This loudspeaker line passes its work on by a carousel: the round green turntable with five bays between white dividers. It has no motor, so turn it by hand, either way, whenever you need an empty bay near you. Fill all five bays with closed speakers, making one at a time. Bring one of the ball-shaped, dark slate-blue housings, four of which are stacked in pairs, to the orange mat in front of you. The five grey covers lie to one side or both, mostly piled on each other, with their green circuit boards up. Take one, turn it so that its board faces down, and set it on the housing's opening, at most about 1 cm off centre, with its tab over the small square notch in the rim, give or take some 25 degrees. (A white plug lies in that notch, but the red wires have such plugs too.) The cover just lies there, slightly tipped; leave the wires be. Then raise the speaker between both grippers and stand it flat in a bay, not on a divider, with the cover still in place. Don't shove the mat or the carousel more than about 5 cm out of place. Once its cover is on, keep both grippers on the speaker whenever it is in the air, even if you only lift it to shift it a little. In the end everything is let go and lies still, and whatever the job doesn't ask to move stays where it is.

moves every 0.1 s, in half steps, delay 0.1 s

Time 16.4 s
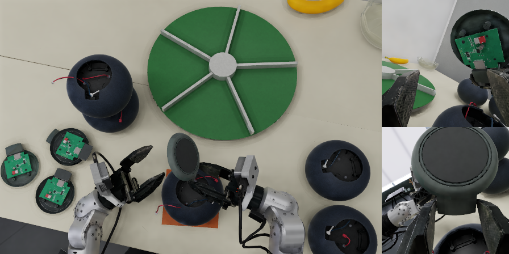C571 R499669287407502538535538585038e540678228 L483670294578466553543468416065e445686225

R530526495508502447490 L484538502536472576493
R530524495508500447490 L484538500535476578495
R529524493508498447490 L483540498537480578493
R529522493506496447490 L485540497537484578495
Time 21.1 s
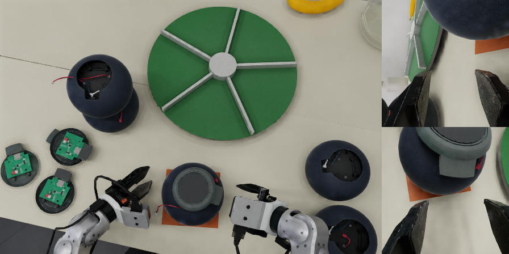C571 R521686277443571542525466591055e561660216 L477696292564537568502587451042e430680219

R499536521595506469491 L512510491515502511500
R498542517585516459489 L510510491515502511500
R495546512578520455494 L510512491515502511500
R494540508558522459500 L511508493512502507500
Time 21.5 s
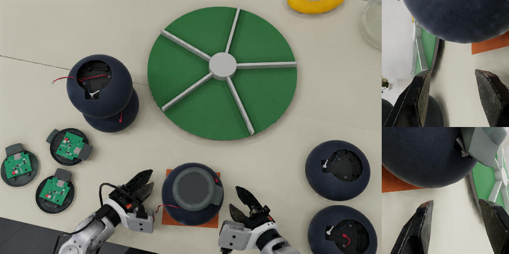C571 R522694280460548578519421558043e555667202 L478697291562535571496591459042e431680217

R494534501541518466500 L511508493508502506500
R495520497520510479500 L507504494
R495512495508504490500 L505502497
R494504493 L503500497
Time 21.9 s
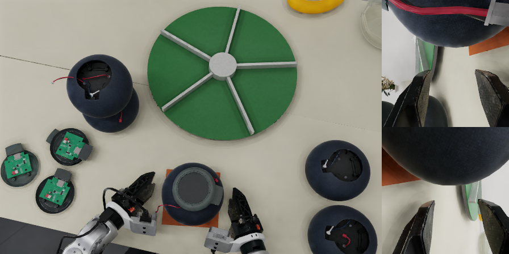C571 R522698282476534591508407536041e549673198 L479699290561534572492593464042e431680216

R492502494 L504500499
R492502494 L506500499
R492502494 L504500499
R493500496
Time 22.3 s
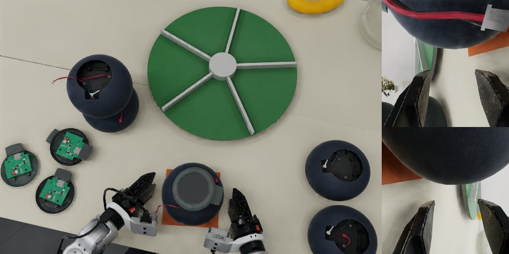C571 R522699282477534591507407536041e548673198 L480699290561534571492593463042e432680216

R493498497
R496498499
hold
hold
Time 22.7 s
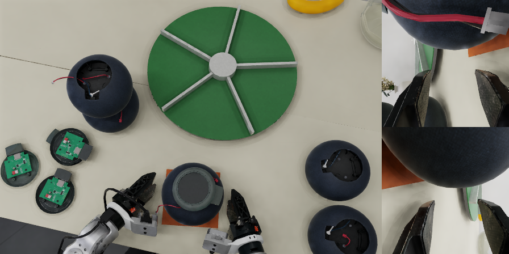C571 R521699281476534591508407536041e548673198 L480699290561534571492593463042e432680216

hold
R488500501 L514500497
R476500504 L527502492
R468502505 L537502489
R468502505 L538502489
R468502505 L540500488
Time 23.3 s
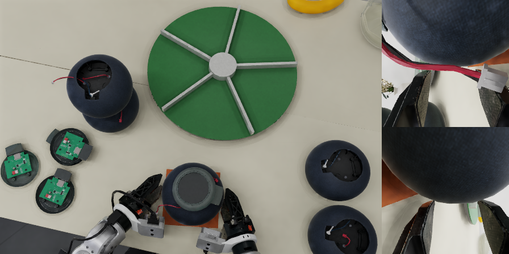C571 R518699282476533591509407536041e546675199 L484699289561533572493593463042e435681216

R464502504 L540502488
R467502502 L534502486
R469502497499490502500 L531502482500510500500
R468488493499488502500 L528488481500512498500
